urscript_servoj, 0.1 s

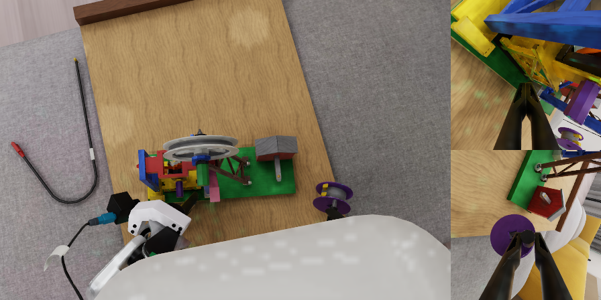R joints -48 -70 111 -39 -38 -9 52, 174 -141 105, 73 34 -59, 48 35 80, 12. L joints -18 30 -52 -5 -122 33 -10, 244 50 40, 52 -48 -71, 53 -47 71, 0. Camera 163 17 781, 19 -4 -98, -20 -98 0
servoj([-0.8311, -1.2156, 1.9319, -0.6800, -0.6714, -0.1562, 0.9156]) # right
rq_move(174) # right
servoj([-0.3070, 0.5160, -0.9098, -0.0866, -2.1211, 0.5704, -0.1662]) # left
rq_move(255) # left

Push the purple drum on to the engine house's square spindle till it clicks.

servoj([-0.8147, -1.1887, 1.9568, -0.6890, -0.7376, -0.1026, 0.9562]) # right
rq_move(255) # right
servoj([-0.3135, 0.5209, -0.9193, -0.0866, -2.1322, 0.5675, -0.1744]) # left
